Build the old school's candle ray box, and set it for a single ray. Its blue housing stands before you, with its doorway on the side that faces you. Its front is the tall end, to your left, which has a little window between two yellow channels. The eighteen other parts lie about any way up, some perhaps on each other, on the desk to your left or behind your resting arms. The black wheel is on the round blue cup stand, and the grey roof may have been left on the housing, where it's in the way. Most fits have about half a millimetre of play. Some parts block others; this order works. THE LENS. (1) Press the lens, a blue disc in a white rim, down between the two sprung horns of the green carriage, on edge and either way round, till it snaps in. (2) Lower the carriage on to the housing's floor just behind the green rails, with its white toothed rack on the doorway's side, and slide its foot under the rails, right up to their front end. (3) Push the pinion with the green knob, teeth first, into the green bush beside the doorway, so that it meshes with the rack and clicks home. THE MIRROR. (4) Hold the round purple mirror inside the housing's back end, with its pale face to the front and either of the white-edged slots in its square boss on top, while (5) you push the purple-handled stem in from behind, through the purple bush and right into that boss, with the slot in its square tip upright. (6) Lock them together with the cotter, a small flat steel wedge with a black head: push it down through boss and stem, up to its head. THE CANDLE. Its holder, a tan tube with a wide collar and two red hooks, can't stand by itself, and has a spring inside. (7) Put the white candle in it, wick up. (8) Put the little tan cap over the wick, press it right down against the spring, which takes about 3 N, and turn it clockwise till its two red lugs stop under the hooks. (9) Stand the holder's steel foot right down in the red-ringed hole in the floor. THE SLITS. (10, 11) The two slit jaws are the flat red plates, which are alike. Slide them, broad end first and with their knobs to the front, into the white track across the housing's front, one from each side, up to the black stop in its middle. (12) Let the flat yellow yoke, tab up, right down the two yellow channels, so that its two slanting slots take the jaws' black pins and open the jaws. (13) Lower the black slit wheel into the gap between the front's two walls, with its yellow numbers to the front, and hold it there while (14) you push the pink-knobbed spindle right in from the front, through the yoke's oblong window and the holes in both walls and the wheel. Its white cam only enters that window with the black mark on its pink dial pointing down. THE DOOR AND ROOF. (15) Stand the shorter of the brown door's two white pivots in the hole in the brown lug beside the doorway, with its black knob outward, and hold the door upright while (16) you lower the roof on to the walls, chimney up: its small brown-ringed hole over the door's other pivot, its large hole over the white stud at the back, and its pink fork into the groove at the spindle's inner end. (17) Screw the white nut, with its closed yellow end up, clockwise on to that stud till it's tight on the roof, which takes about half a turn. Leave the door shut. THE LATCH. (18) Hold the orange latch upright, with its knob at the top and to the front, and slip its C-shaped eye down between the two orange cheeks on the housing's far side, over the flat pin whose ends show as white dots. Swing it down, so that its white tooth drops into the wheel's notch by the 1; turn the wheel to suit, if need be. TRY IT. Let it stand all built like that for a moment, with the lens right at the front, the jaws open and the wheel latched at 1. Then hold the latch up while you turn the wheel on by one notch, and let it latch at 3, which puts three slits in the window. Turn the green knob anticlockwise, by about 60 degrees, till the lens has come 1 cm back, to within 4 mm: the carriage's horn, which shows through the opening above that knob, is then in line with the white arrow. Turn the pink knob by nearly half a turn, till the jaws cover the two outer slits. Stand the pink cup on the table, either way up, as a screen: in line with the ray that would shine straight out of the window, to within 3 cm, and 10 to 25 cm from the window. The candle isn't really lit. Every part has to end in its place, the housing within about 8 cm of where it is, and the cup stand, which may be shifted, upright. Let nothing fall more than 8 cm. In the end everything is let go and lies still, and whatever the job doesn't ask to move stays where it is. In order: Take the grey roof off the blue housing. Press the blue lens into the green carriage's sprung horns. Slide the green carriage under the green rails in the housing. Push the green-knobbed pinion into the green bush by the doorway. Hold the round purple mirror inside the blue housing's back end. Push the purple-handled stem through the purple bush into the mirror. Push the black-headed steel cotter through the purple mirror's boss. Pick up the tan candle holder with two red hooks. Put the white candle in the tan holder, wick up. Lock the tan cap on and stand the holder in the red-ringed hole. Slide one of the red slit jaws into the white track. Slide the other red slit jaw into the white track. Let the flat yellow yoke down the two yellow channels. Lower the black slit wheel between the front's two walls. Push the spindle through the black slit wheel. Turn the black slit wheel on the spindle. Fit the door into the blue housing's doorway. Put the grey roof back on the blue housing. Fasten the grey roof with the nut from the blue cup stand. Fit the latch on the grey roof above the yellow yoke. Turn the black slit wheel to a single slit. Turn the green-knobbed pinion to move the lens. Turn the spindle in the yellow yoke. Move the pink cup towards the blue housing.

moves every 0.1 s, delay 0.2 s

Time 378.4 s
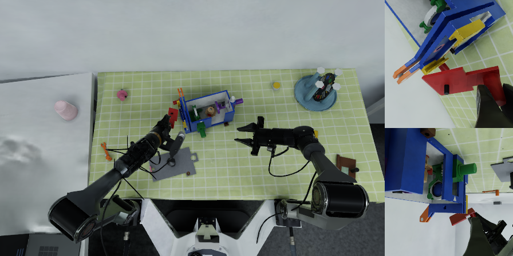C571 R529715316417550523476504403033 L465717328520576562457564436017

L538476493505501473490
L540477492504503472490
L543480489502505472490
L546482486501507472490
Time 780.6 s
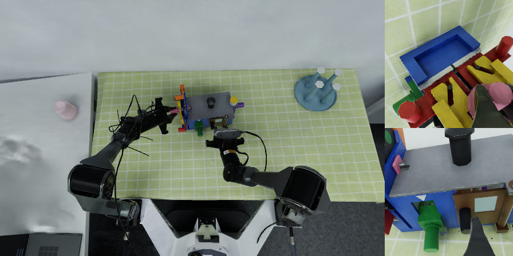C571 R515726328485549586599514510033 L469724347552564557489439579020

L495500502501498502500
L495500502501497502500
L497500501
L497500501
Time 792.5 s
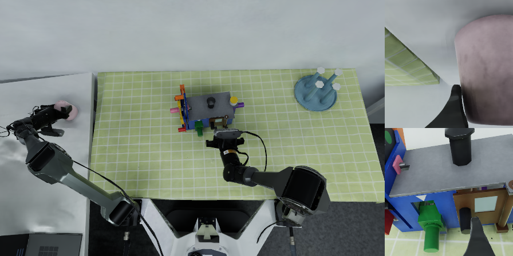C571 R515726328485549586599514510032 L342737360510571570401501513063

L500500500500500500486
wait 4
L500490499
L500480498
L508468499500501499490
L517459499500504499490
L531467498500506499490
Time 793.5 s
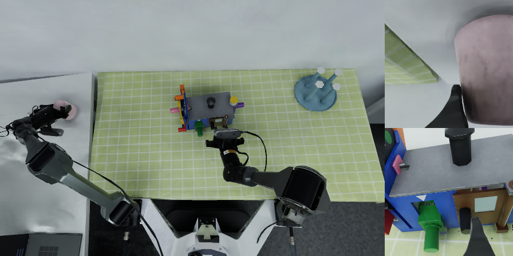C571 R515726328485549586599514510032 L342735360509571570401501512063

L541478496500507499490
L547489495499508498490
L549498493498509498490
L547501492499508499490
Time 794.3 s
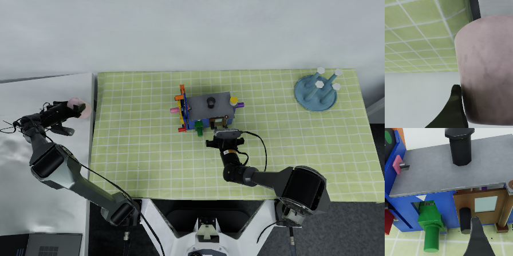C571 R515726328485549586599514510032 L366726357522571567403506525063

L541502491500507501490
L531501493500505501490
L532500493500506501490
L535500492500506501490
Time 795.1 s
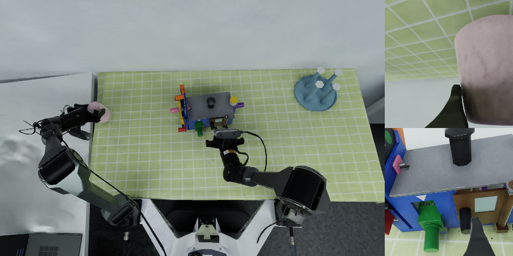C571 R515726328485549586599514510032 L388727352529572563407506536063

L541500491500508502490
L532500494500506501490
L532498494501506501490
L535497494501506502490
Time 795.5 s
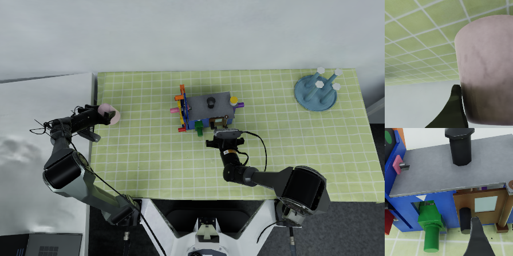C571 R515726328485549586599514510032 L399727350532573560410504542063

L541497493501507502490
L531498495501506501490
L531497495502506501490
L535496494502506501490
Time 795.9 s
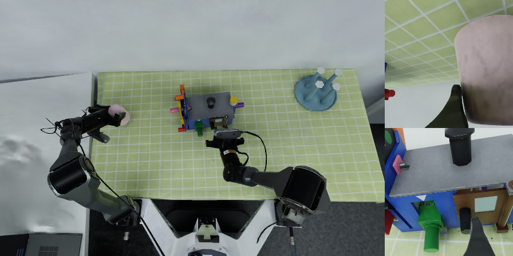C571 R515726328485549586599514510032 L411726348535573559413503548063

L542495494502507501490
L532497495501506500490
L530502494502505500490
L531506492502505500490
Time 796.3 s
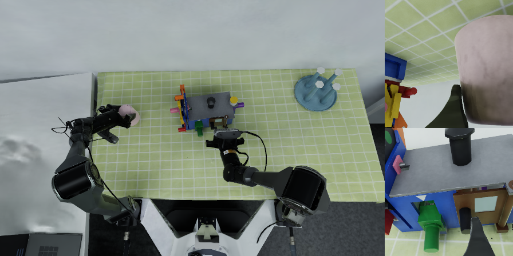C571 R515726328485549586599514510032 L422725347539572558416501555063

L532507492502506500490
L524505494501505500490
L515509495501503501490
L508513496
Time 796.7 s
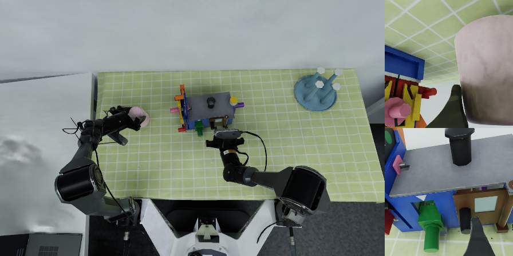C571 R515726328485549586599514510032 L432727345542571556419501559063

L506515496
L505515496
L504512496
L503511496
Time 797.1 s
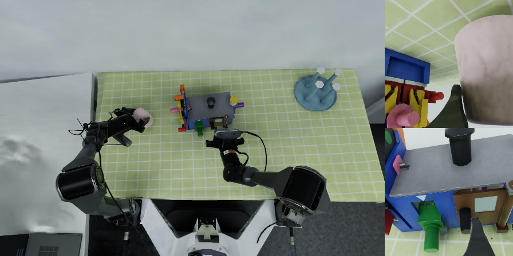C571 R515726328485549586599514510032 L435729345542570557420500560063

L502511496
L502512496
L502513496
L502511496
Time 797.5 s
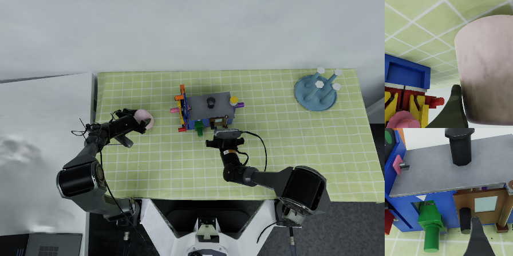C571 R515726328485549586599514510032 L435732344542570557420499559063

L502508497
L502505497
L502504496
L502504496
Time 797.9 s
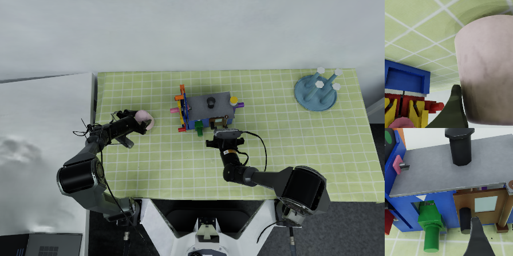C571 R515726328485549586599514510032 L435734344542570557420499559063

L502504496
L502503497
L502502498
hold
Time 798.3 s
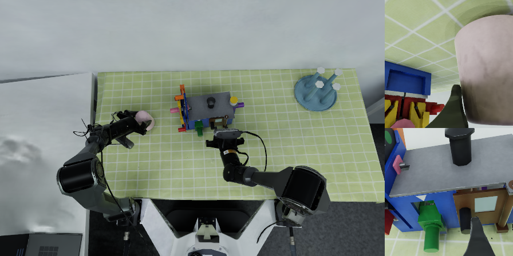C571 R515726328485549586599514510032 L435735344542571557420499560063

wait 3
L500500500
L500502499
L500502499501501500490
L500503499
L499503500
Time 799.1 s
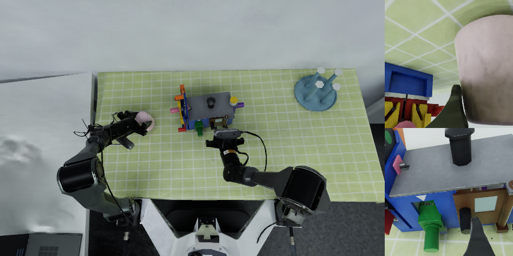C571 R515726328485549586599514510032 L436736343542571556420500560063

L499503500
L500503500
L500502499
hold
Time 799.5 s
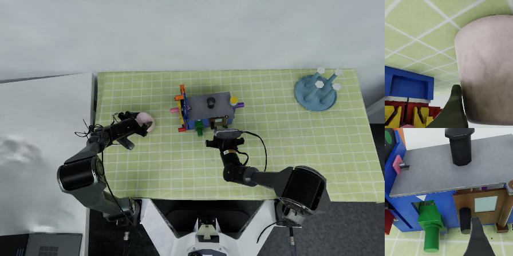C571 R515726328485549586599514510032 L436737343543571556421499561063

hold
hold
hold
L500501500
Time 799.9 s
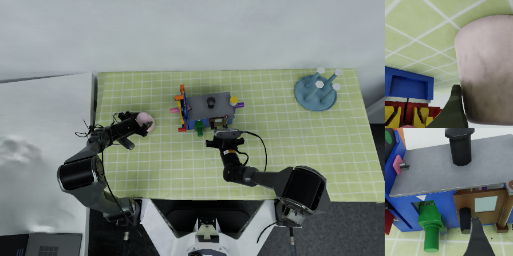C571 R515726328485549586599514510032 L436737343543570557421499561063

L500500500
L500500500500500500516
L500500500500500500516
L500500500500500500511
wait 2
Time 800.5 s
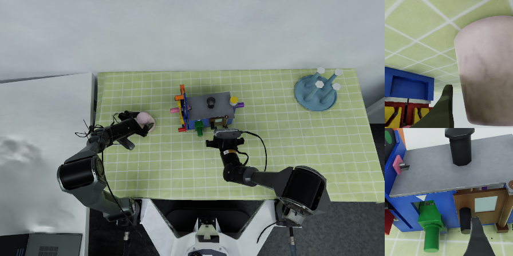C571 R515726328485549586599514510032 L436737343543571556421499561078

hold
L498497498
L497494496
L494489492
L492484488
L490480485
L489478482
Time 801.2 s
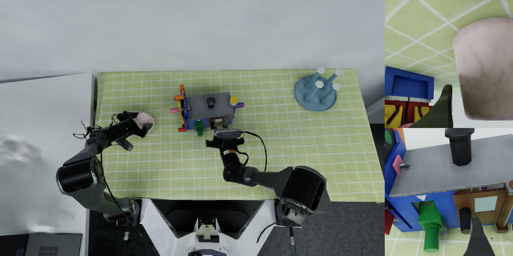C571 R515726328485549586599514510032 L434736342543571556421499561078

L492484487
L497491492
L499497497
L500498499
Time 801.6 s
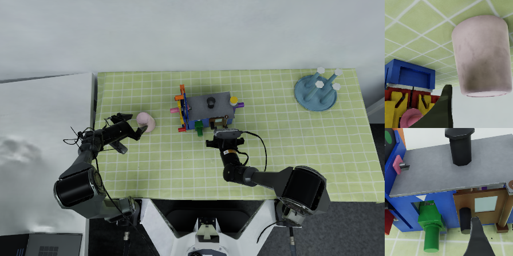C571 R515726328485549586599514510032 L431730337543570557421499561078

L500497499
L500498499
L500498500
hold
hold
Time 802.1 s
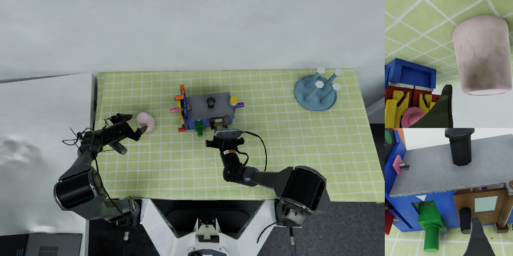C571 R515726328485549586599514510032 L431730337543570557421499561078

R504503497497502502500
R508506494496503504500
R508506494496503503500
R510508493495503503500
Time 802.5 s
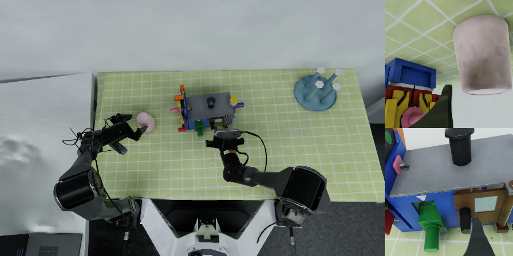C571 R515726328485550585598515509032 L431730337543570557421499561078

R511508493495503502500
R511508493495503502500
R511508493495504502500
R512509494495504502500
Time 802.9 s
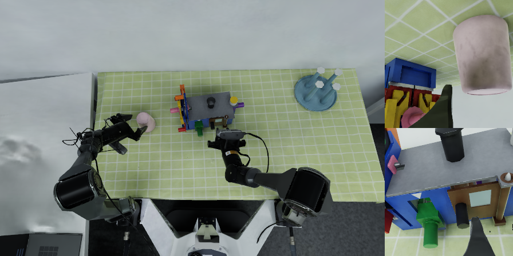C571 R517727326485552584598520506032 L431730337543570557421499561078

R511508494495504502500
R509507495497502501500
R507506497
R506505498
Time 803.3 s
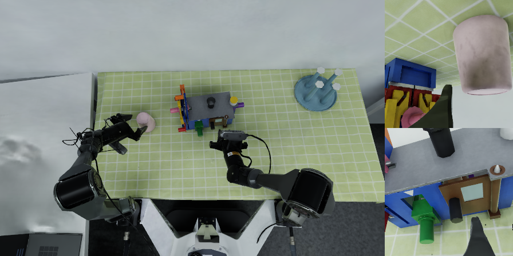C571 R519728324486554583597523502032 L431730337543570557421499561078

R504503499
R504503499
R504503499
R504503499
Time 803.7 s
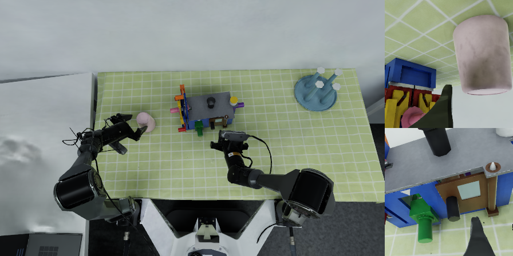C571 R519728324486555582597524500032 L431730337543570557421499561078

R502502500
hold
hold
hold
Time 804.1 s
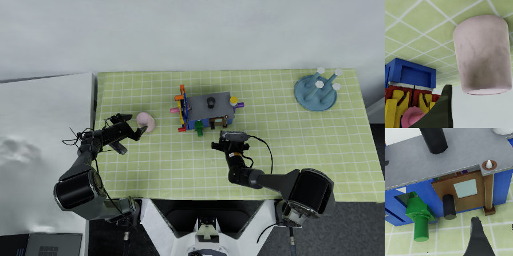C571 R520729324487556582597523500032 L431730337543570557421499561078

hold
hold
hold
hold
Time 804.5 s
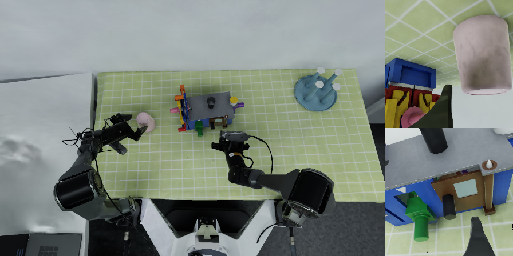C571 R520729324487556582597523500032 L431730337543570557421499561078

hold
hold
hold
hold
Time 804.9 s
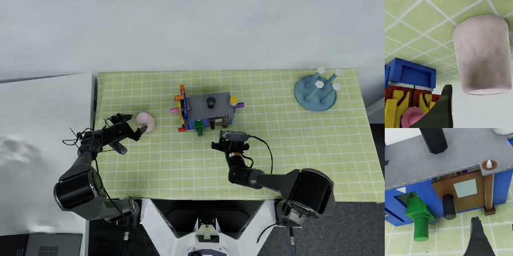C571 R520729324487556582597523500032 L431730337543570557421499561078

hold
hold
hold
hold
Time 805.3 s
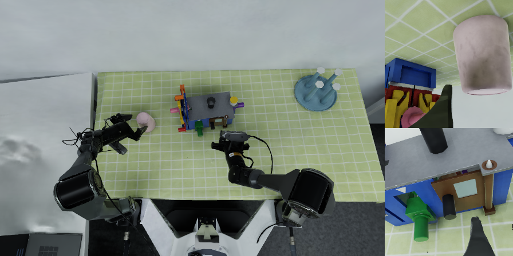C571 R520729324487556582597523500032 L431730337543570557421499561078

done
